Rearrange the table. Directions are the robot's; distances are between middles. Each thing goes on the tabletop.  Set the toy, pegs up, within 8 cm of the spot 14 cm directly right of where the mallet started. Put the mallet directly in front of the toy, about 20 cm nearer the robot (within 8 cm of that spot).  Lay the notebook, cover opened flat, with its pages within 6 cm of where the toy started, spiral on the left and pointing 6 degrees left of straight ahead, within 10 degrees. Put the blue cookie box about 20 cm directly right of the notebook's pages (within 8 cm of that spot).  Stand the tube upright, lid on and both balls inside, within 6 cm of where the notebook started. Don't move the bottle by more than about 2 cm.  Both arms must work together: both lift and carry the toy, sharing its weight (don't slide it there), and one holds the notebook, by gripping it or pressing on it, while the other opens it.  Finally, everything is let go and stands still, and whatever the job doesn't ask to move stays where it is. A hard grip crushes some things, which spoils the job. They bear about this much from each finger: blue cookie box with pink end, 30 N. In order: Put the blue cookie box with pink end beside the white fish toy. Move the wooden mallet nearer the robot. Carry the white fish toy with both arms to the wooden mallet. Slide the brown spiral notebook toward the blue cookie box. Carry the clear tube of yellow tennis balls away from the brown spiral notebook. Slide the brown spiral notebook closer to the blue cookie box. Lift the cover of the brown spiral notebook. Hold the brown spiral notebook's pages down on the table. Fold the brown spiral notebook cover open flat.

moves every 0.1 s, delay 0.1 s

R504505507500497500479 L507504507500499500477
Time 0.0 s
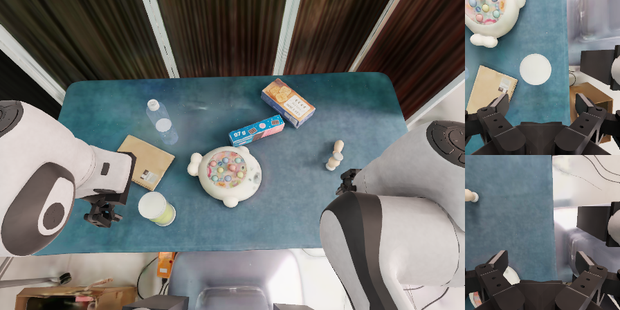C566 R561647280500600497494497400085e553560164 L436645289502600500494500400085e428560170

R507509515500493500479 L515508514500498500477
R513516524500488500479 L525514522500497500479
R517523531499485500494 L533521529498495500494
R520527534497485500500 L537524532497495500500
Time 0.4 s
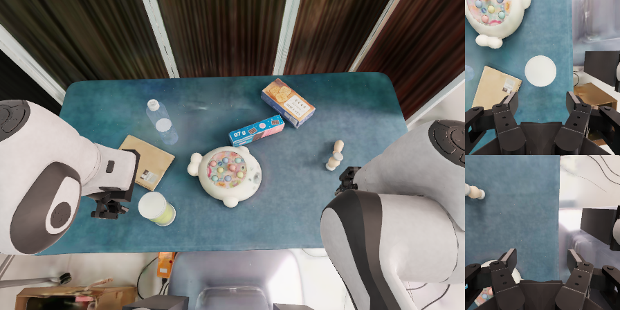C566 R562648285500600501502501400064e554558168 L440646292502600503495503400062e429559174

R521528537496484499500 L539525535496494500500
R521528539496483499500 L540525537496494499500
R520528541497482499500 L540525537497494499500
R516522533497486499500 L532520529497495499500
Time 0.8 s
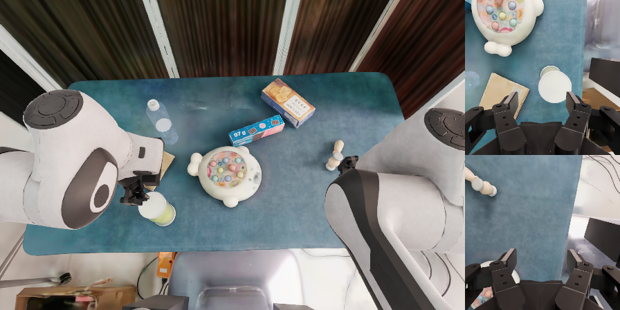C566 R567655294499600501517501401064e556554180 L449652302501600503500503400062e430555186

R516522532497486499500 L532520529497495499500
R517523533498485498500 L533520530497495499500
R519524536498483498500 L537521533498494499500
R517521530498486498500 L532519527498495499500
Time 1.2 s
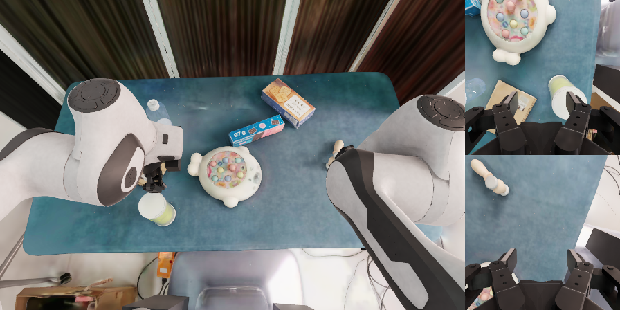C566 R571660303499600501530501405064e558552192 L456656310500600502503502400062e433553198

R518523531498486498500 L534521528497495499500
R518524534498485498500 L534522530497495499500
R520526537498483499500 L537524533498494499500
R516523530498486499500 L531521528498495499500
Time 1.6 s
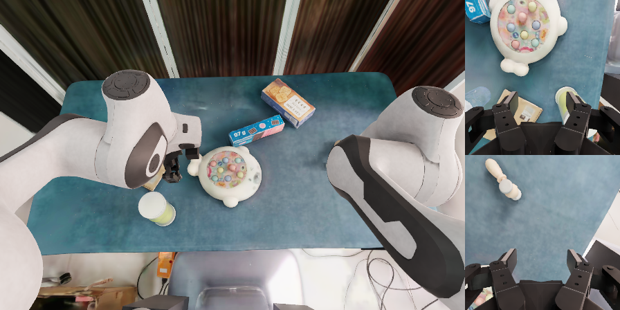C566 R575665311500600501543501410064e559552203 L465661317501600502507502400062e435552209

R516524532498486499500 L531522529498495500500
R515525534498486500500 L532523530498495500500
R516526538498484500500 L534523534499495501500
R513523532499487501500 L528520529499496501500
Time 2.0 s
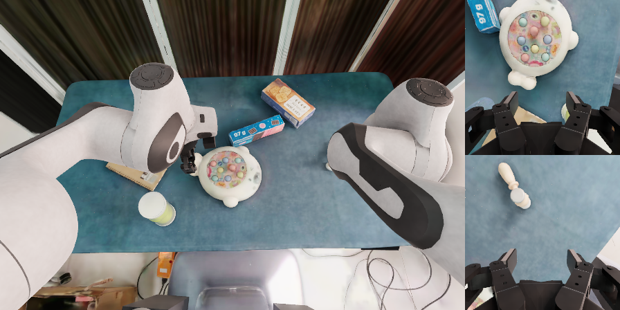C566 R580670319501600500556499417064e559553214 L473665324502600501512501401062e437553220

R513525534499487501500 L529522530499496502500
R513526535499486501500 L530523532499495502500
R515527538499485502500 L534525535499495502500
R512523532499488502500 L529522529499496501500
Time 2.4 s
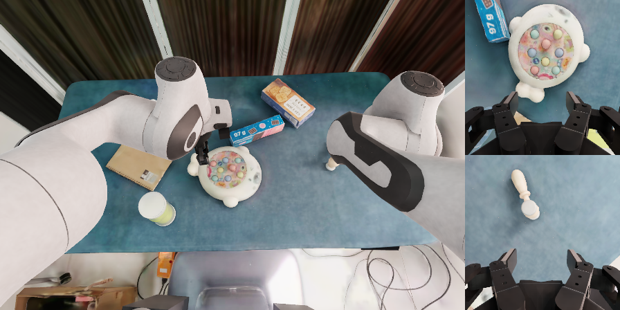C566 R583675327502600500567499426064e560556225 L480670332502600501516501401062e439556231

R515525533499488502500 L531523531499496501500
R517526535499487501500 L531524532499495501500
R518528538500485501500 L534525535499494501500
R515524532500488502500 L528521529499496501500
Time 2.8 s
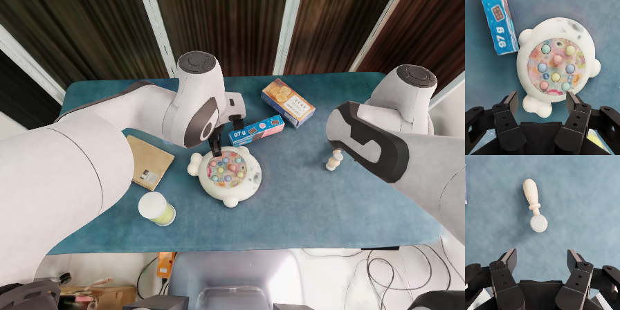C566 R587680336502600500576499436064e561560235 L488674340502600501520500402062e442561241

R514525531499489502500 L529523530499496502500
R513524531499488502500 L530524532499495502500
R513525534500487502500 L533525534499495502500
R510521528500490502500 L527521528499496502500
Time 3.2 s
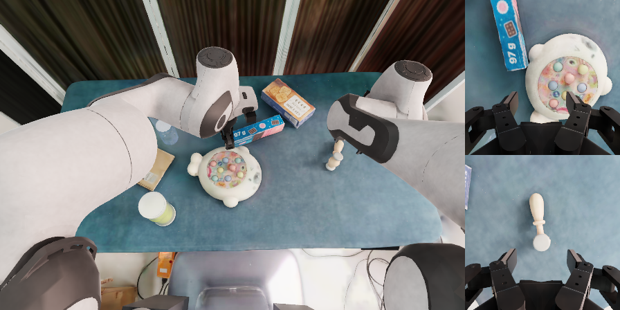C566 R591685343502600500584498446064e562565243 L497679348503600501523500403062e445566251

R509521526500491503500 L527523529499496503500
R508521524500492503500 L527523531499495503500
R508521524500491503500 L530524535499494503500
R507518520499493502500 L525521529499495503500
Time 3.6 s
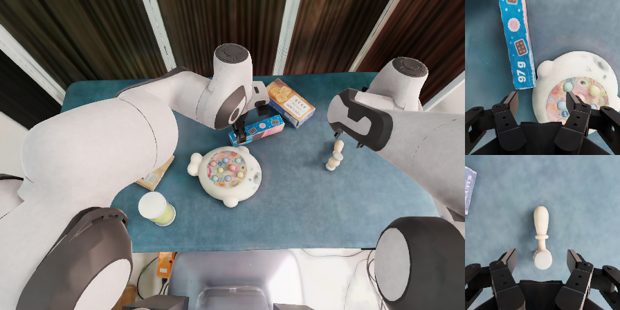C566 R594689349502600500588498453064e563569249 L505684355503600501527500404062e449574259

R505519516499495502500 L526523531499495503500
R502519512499496502500 L526524531499495503500
R501519509499497503500 L526523532499495503500
R501516507500498503500 L521519526500496503500
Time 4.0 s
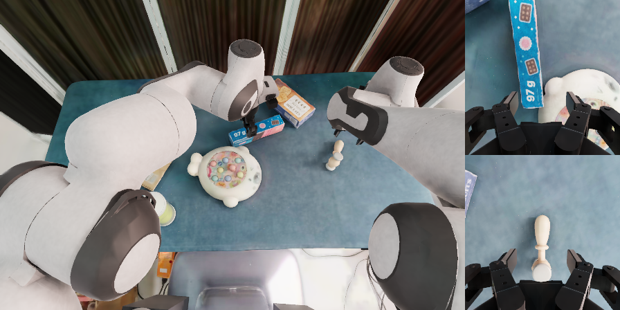C566 R595693352502600500590498457064e564572253 L512688362503600500531499405062e454582265

R501512506 L519519524500497504500
R500509506 L515517521500497504500
R500507506 L514516519500497504500
R499507506 L512514517500497503500
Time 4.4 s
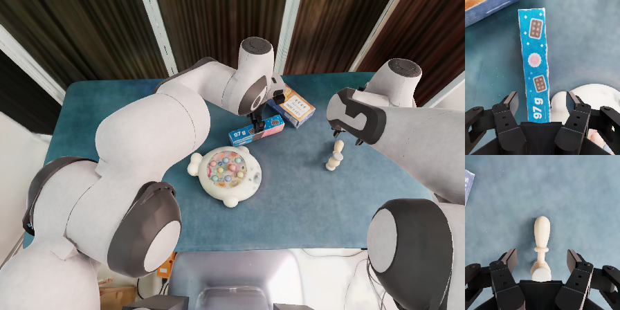C566 R596694353502600500591498458064e565573254 L517692368502600500532499405062e458590270

R499507505 L510513515500497503500
R499507505 L507514512500498503500
R499507505 L505515510500498503500
R499508505 L503516508500498503500
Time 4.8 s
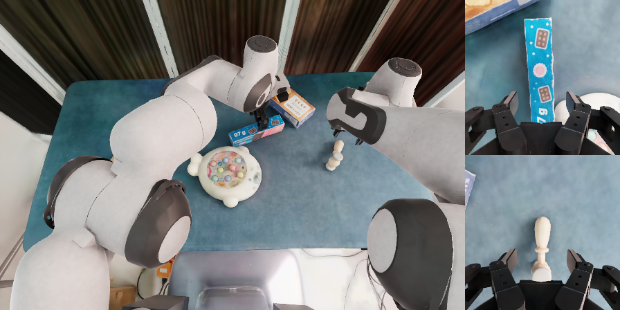C566 R595694353502600500591498458064e565573254 L520694371503600500534499406062e460594272

R499508504 L503516507500498503500
R499508504 L502514506500498503500
R499508504 L501511505500498503500
R499508504 L501509505500499503500
